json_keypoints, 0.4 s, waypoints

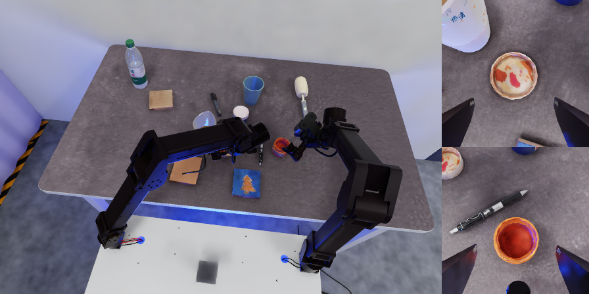R 378 -242 93, 36 51 -78, 82 -57 0, 80. L 332 -32 73, 43 14 -89, 32 -95 0, 79. Camera -159 -29 879, 52 3 -85, 11 -99 3
{"right": {"points": [334.4, -303.4, 186.3, 337.0, -213.2, 92.8, 418.6, -270.2, 93.1]}, "left": {"points": [280.3, -48.5, 180.3, 347.8, -78.6, 73.7, 316.5, 15.2, 73.2]}}

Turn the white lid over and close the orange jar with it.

{"right": {"points": [333.2, -305.3, 190.3, 335.8, -215.2, 96.8, 417.5, -272.1, 97.1]}, "left": {"points": [283.9, -48.5, 174.3, 350.4, -77.6, 66.4, 317.7, 17.0, 67.2]}}
